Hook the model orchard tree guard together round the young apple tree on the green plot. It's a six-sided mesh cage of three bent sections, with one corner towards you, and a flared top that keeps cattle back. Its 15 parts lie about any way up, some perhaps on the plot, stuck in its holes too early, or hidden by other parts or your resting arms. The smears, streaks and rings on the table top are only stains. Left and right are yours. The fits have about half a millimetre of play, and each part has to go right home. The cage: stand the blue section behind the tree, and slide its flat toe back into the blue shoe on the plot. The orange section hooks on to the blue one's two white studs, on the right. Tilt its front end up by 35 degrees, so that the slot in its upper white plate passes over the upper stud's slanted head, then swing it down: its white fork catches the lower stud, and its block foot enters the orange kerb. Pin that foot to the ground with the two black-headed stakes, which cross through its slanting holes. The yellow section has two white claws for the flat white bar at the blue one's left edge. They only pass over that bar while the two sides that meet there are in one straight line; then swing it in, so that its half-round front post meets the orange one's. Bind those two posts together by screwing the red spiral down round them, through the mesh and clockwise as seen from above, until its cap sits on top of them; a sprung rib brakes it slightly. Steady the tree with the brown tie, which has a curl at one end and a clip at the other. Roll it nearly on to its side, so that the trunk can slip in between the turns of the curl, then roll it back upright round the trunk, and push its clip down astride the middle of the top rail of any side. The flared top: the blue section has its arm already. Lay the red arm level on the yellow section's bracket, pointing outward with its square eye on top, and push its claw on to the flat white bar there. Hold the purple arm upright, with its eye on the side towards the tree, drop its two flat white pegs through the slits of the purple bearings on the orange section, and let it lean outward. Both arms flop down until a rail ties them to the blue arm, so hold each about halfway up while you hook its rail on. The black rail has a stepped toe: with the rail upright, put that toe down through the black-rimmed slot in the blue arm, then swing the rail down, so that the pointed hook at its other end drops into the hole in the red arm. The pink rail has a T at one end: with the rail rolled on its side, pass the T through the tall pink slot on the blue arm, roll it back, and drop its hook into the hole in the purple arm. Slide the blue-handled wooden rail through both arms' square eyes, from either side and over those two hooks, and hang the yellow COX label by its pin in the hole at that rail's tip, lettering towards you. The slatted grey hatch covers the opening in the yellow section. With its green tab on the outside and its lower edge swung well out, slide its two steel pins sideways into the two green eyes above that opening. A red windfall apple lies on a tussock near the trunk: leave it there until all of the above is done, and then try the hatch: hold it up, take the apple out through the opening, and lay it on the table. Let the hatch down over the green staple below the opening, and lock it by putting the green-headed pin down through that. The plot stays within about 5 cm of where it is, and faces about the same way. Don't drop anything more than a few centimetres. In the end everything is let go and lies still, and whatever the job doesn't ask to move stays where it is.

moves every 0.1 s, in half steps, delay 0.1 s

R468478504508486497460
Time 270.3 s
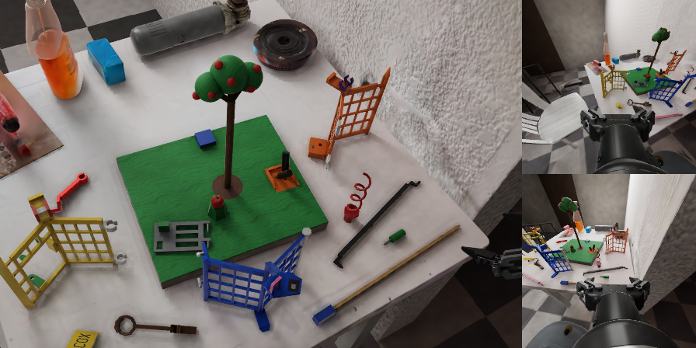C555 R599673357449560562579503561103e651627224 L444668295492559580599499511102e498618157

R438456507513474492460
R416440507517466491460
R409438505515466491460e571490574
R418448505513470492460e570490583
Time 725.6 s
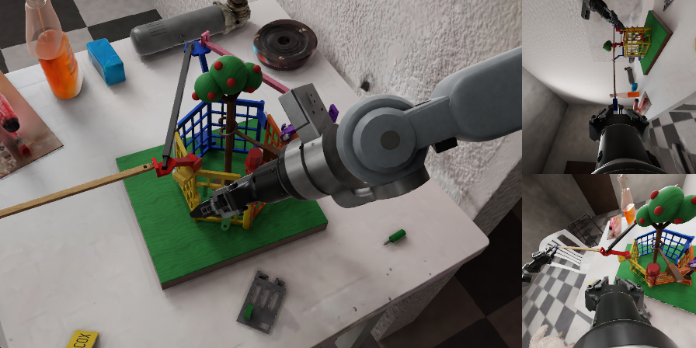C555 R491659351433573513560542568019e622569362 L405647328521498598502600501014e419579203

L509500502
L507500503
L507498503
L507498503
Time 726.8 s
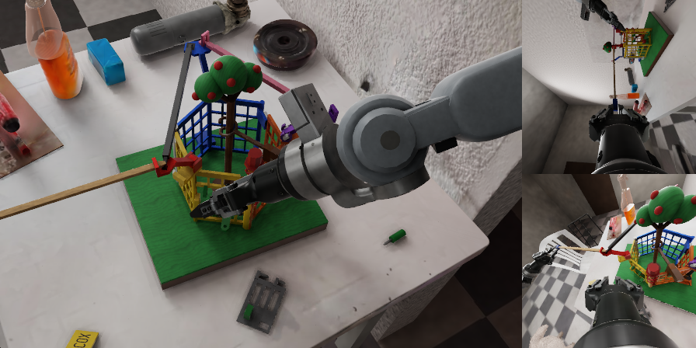C555 R491659351433573513560542568019e622569362 L408647329521498598502600501014e419579202

L507500505
L509500504
L509500504
L509500502
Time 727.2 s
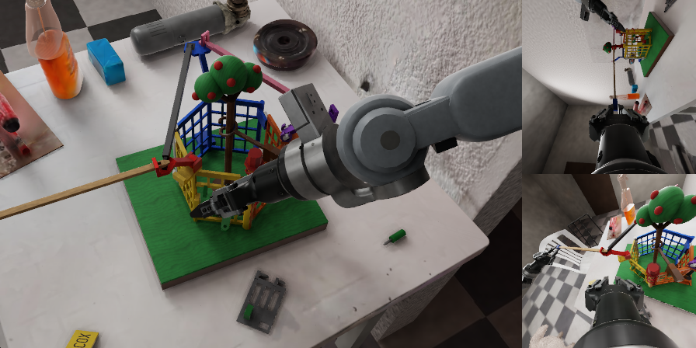C555 R491659351433573513560542568019e622569362 L409647330521498598502600501014e419579202

L507500503
L504500501
hold
hold
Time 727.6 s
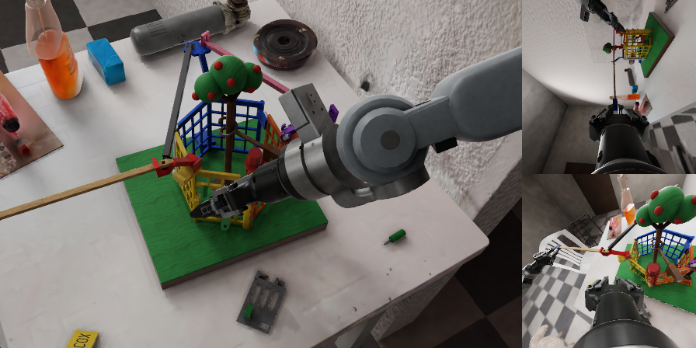C555 R491659351433573513560542568019e622569362 L410647330521498598502600501014e419579202

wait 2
L509496506500500502490
L518492511498502502490
L527492513
L527492511
L529496513
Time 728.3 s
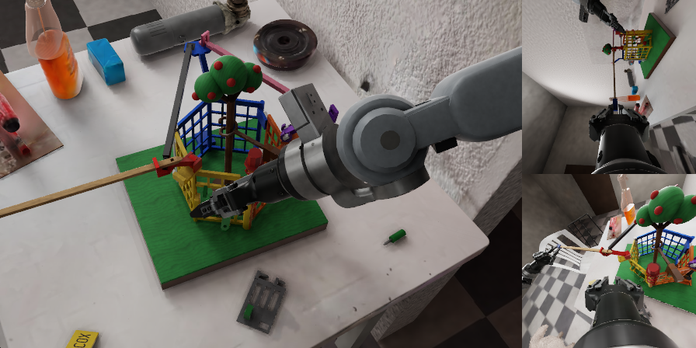C555 R491659351433573513560542568019e622569362 L414646332522499598501600500014e419579201

L529498513
L527498511
L524498510
L520500509
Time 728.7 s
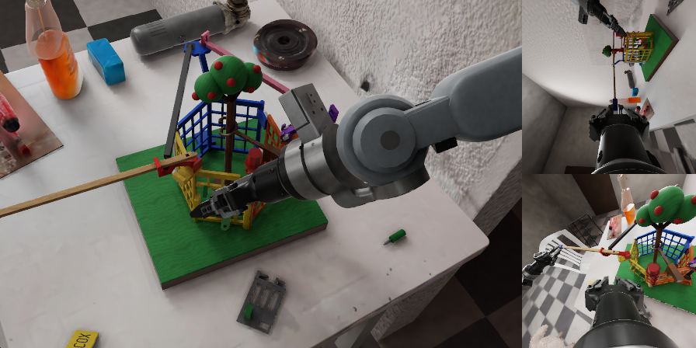C555 R491659351433573513560542568019e622569362 L419646335521499598501600500014e419579201

L514500508
L511500506
L511500506
L516500507
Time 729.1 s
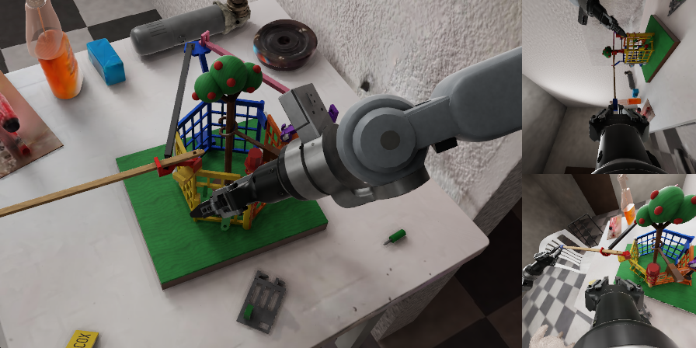C555 R491659351433573513560542568019e622569362 L421646335521499598501600500014e419579201

L516500507
L513500506
L509500504
L505502503
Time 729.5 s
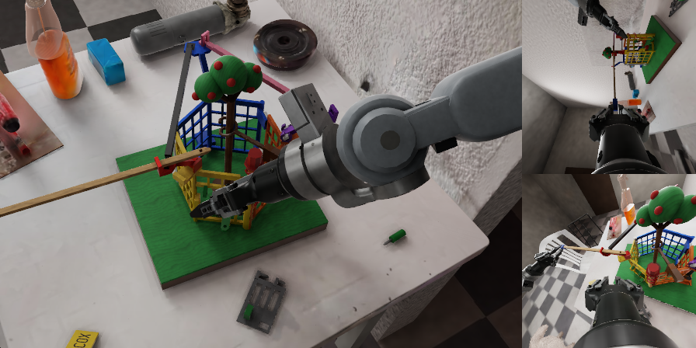C555 R491659351433573513560542568019e622569362 L423646336521499598501600501014e419579202

L504502501
hold
hold
hold
R527500513500498498500 L518500509
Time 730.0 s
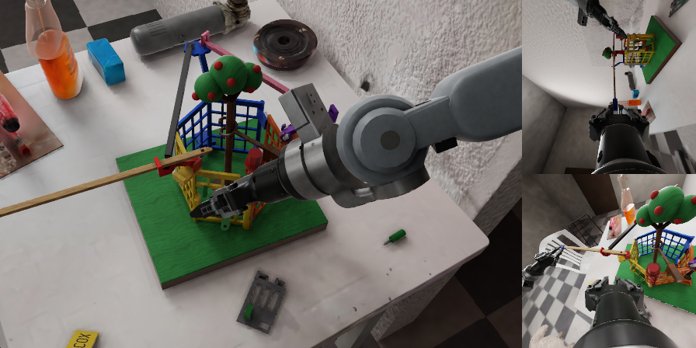C555 R491659351433573513560542568019e624569361 L423646336522499598501600500014e419579202

R553500525504496497500 L535500516
R565500533506498499500 L544500518
R566502526504496499500e575508474 L544502518
R568502528504496497500e578512469 L544502518
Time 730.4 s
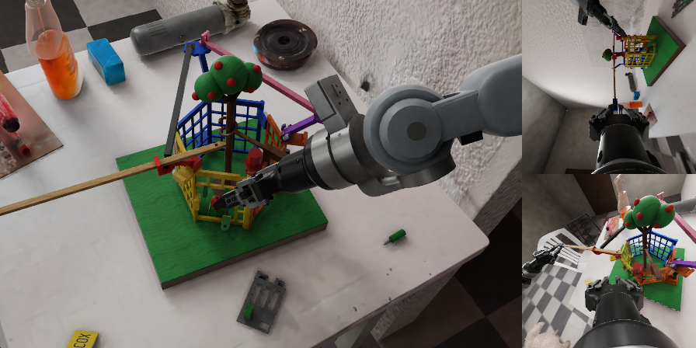C555 R502659357434574514558539571019e634568358 L429646340521499598500600501014e419579203

R564502529504498497500 L544502516
R562500525504496499500 L544502516
R566500526504496499500 L544502518
R566500528504498497500 L544502518
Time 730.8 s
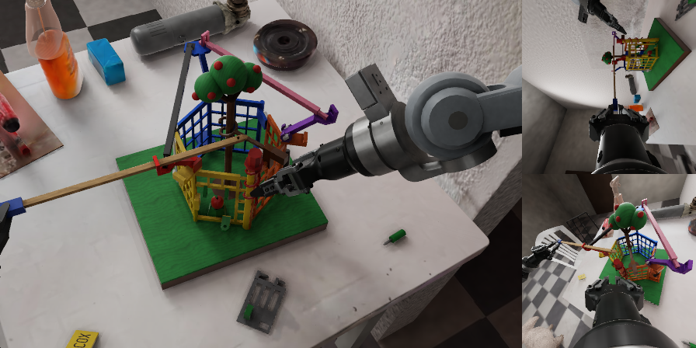C555 R515659363434574514557536574019e648570351 L437646343521499598501600501014e418580206

R566500528506498497500e563514456 L544502516
R566500528506496499500e564518451 L544502516
R562500525504498499500 L542502517
R564502529504498497500 L544502516
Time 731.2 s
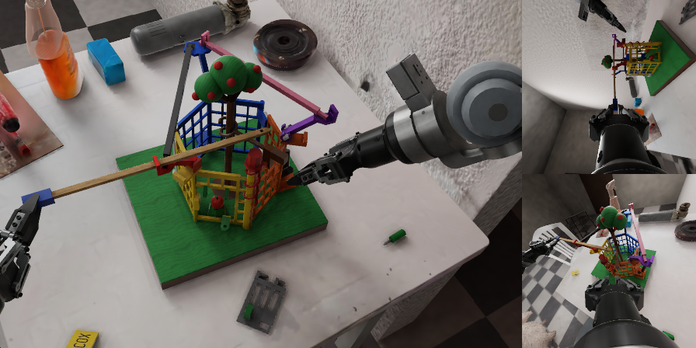C555 R528659368435575515555532577019e660571342 L445645347521499598501600501014e417581209

R567500532504496499500 L544502516
R565500535504498499500 L544502516
R565502533504500497500 L542502517
R558500528504498499500 L539504515
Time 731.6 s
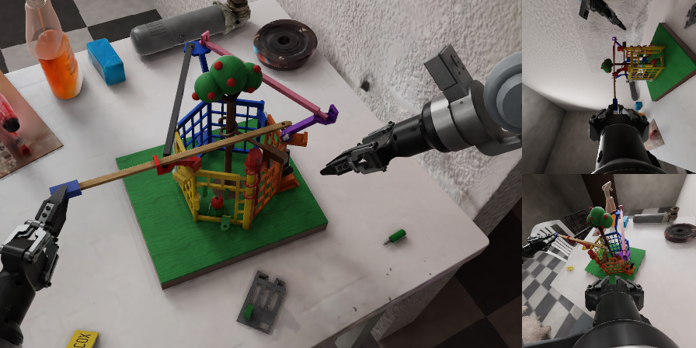C555 R542659375435575516553528580019e669573333 L454645351521499598501600501014e415583214

R549500525504500499500 L533504512
R541502521504500497500 L526502509e499512506
R524500510 L517502505e500512500
R513500506 L518500507
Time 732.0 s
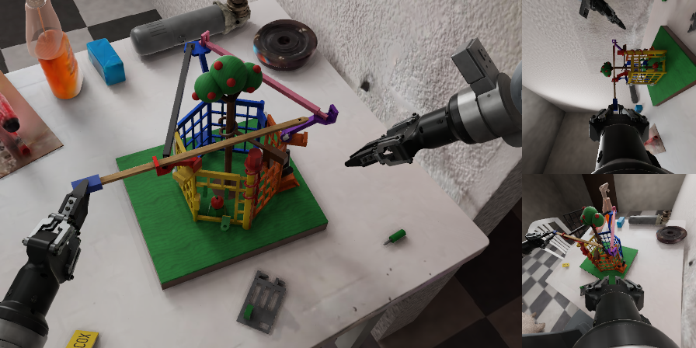C555 R548659378436575517552526581019e672574328 L458646353521499598501600501014e415584216

R504500501 L520500509
L522500508
Re498486502 L518502507
Re496482503 L515502505
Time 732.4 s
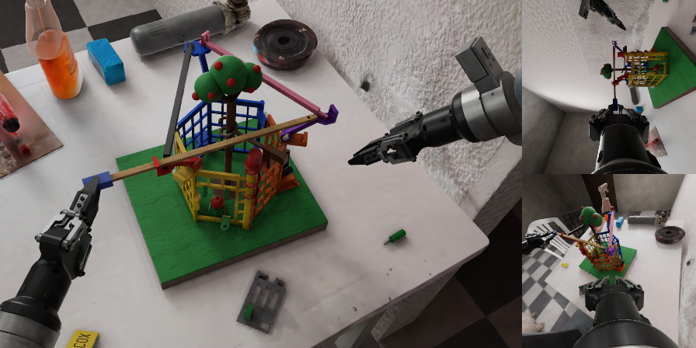C555 R549659378436575517553526581019e673574328 L461646354522499598501600501014e415585218

L513502506
L513502506
L513500506
L511500504
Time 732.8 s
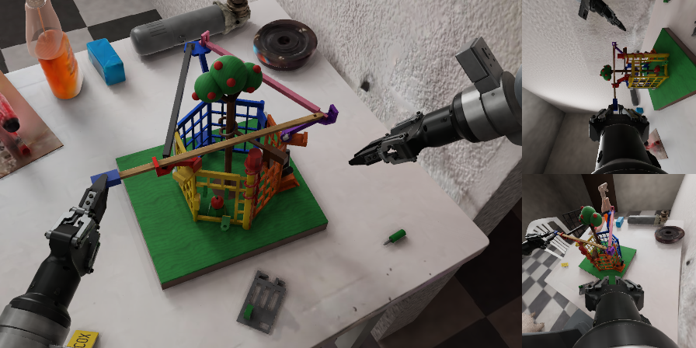C555 R549659378436575517553526581019e672572328 L463646355522499598501600501014e414586219

L506500501
Re498490502
Re498490500
hold
